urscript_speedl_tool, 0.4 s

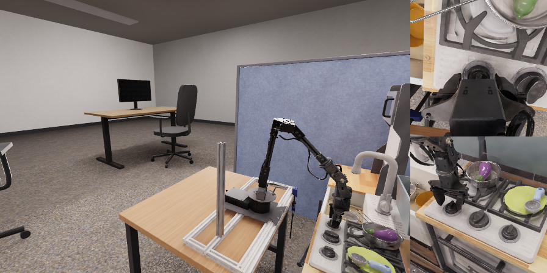R 466 450 633, 1 100 0, -42 1 -91, 45. Camera 477, 0 22 98, 100 0 0

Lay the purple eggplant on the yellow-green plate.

speedl(in_tool([0.038, 0.012, -0.129, 0.01, 0.03, 0.01]), a=5)
rq_move(39)
